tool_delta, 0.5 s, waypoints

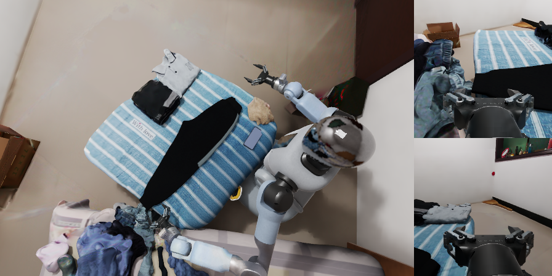R 267 1253 692, -79 25 56, 57 0 82, 103. L -287 1338 -134, -59 62 53, 66 -2 75, 103. Camera 1414, 1 98 21, 100 -1 0

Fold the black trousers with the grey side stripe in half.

R500500500 L508498555502500500501
